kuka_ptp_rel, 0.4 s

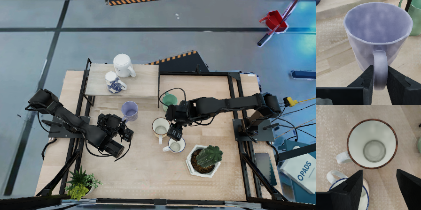R joints 4 98 87 -55 5 27, -14 -53 187, 7 41 -91, 92 -38 -10, 38. L joints -29 83 52 -59 -55 -92, 10 194 144, 72 -39 -58, -48 -88 0, 12. Camera -288 16 1037, 40 0 -92, 2 -100 0

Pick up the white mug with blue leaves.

R: PTP_REL {A1 2.92, A2 -1.14, A3 -1.60, A4 -5.56, A5 -2.12, A6 4.51}
R: GRIP(38.4)
L: PTP_REL {A1 2.19, A2 9.30, A3 9.67, A4 -10.34, A5 0.63, A6 -11.99}
L: GRIP(0.0)
